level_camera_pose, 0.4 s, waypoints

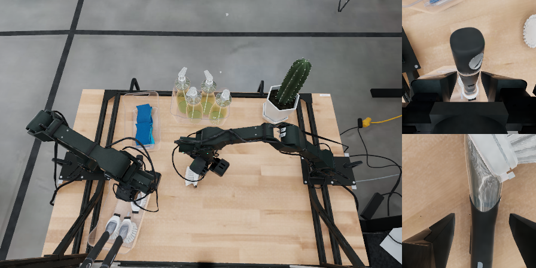R 25 996 305, -5 100 -6, -82 0 57, 48. L -222 907 223, 3 99 12, 97 0 -26, 41. Camera 1039, 1 92 40, 100 -1 0
R506749326495600494418500557048 L444727306503599512597500474041

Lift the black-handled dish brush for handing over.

R506755326496600494418500557048 L444727306503599512597500474042
